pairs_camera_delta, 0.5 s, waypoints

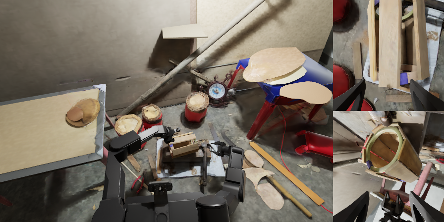R 345 277 1251, -74 -3 67, -29 92 -28, 54. L 40 200 1248, 42 38 82, 23 83 -50, 61. Camera 1430, -3 -65 -76

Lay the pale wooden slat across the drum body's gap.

R: rotation rx=+0.0 ry=+0.1 rz=+0.0 grip=+1 | L: position x=+2 y=-5 z=-4 rotation rx=+0.3 ry=+0.6 rz=-0.4 grip=+1
